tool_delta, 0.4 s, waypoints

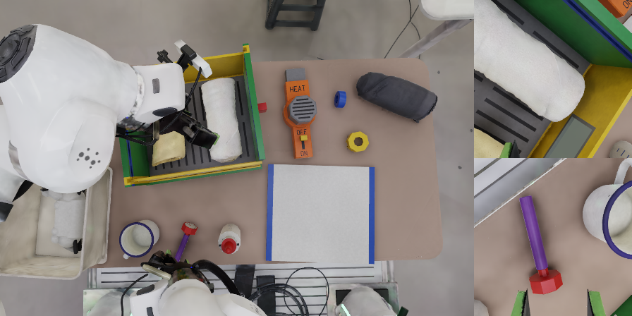R -150 680 -204, -30 95 4, -81 -28 51, 45. L -77 579 93, 44 89 -7, 71 -40 -58, 82. Camera 845, -1 100 6, 100 1 0

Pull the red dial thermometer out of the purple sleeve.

R514465574502477477501 L481510485483501538495
